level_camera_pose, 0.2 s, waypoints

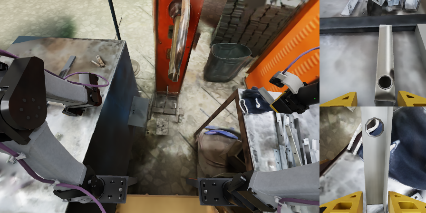R 414 427 226, -19 96 22, 77 1 64, 19. L -417 527 271, -89 45 7, 10 4 99, 31. Camera 539, -1 89 45, 100 1 0
R603607306481596522577501564019 L396632318411545507510504599031

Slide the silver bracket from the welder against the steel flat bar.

R593605306477593530577498564012 L399623319411545511513500599032
